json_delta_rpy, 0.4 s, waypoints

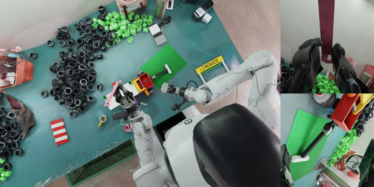R 292 -51 111, 56 56 -62, 36 51 78, 110. L 407 194 393, 88 5 47, -16 -90 40, 15. Camera 296 130 1265, 4 -2 -100, -48 -88 0

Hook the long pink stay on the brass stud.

{"right": {"position": {"x": 0.1, "y": 0.0, "z": 0.2}, "rotation": {"roll": 0.0, "pitch": 0.0, "yaw": -0.1}}, "left": {"position": {"x": -28.3, "y": 26.4, "z": -1.0}, "rotation": {"roll": 9.5, "pitch": -2.9, "yaw": 7.5}, "grip": 0.00}}
